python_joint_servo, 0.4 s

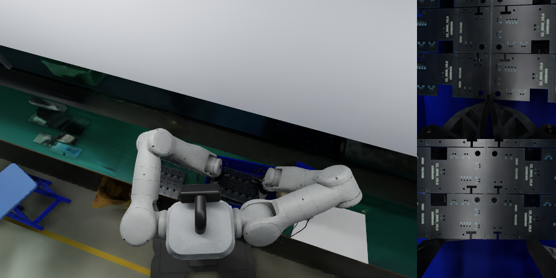R joints -122 30 70 -126 53 17 12, 225 -301 82, 6 18 -98, 94 -35 0, 82. L joints 165 94 -134 -101 -82 28 -4, 300 -107 81, 6 -24 -97, -94 31 -14, 5. Camera -125 -15 1321, 48 -2 -88, -3 -100 1
right.servo_j([-2.133, 0.523, 1.213, -2.201, 0.918, 0.305, 0.213])
right.gripper.move(0.082)
left.servo_j([2.888, 1.640, -2.334, -1.758, -1.429, 0.484, -0.074])
left.gripper.move(0.005)

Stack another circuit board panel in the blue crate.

right.servo_j([-2.215, 0.482, 1.281, -2.163, 0.865, 0.273, 0.226])
left.servo_j([2.907, 1.695, -2.317, -1.742, -1.478, 0.449, -0.020])
left.gripper.move(0.003)
